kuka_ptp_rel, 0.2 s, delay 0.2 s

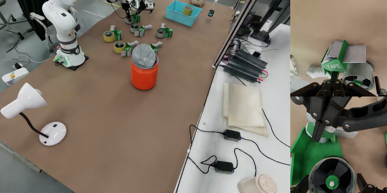R joints 71 44 18 -94 -38 142 73, 63 190 36, 20 17 -97, 64 -77 0, 88. L joints -12 1 -40 -153 -27 125 -45, 113 250 82, -55 8 -83, 20 -96 -22, 0. Camera 850 -1141 863, -22 54 -81, 89 45 6

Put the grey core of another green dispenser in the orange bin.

R: PTP_REL {A1 0.11, A2 0.12, A3 0.02, A4 0.26, A5 0.07, A6 -0.28, A7 -0.05}
R: GRIP(57.2)
L: PTP_REL {A1 -0.06, A2 -0.05, A3 -0.07, A4 -0.52, A5 -0.27, A6 0.43, A7 0.24}
L: GRIP(0.0)
